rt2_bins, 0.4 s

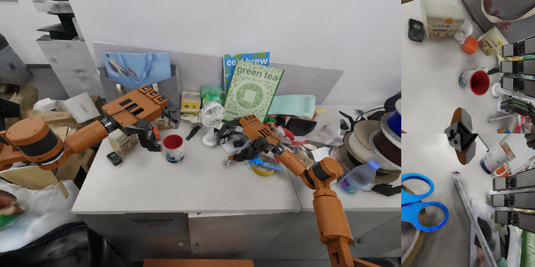R 570 -122 55, -32 50 -81, -94 -4 35, 66, tips -132 -48 136, -169 -123 131, -144 -151 130, -123 -178 113. L 533 146 171, -11 3 -99, 99 11 -10, 92, tips -133 47 138, -184 152 124, -160 181 123, -132 205 111. Base. Head 0 46. Camera 85 1 664, 69 0 -72, 1 -100 1

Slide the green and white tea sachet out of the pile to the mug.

0 134 128 129 128 128 128 108 128 128 128 128 128 128 128 128 128 128 128 128 128 128 128 128 128 128 61 128 128 128 128 128 128 128 128 128 128 128 128 128 128 128 128 128
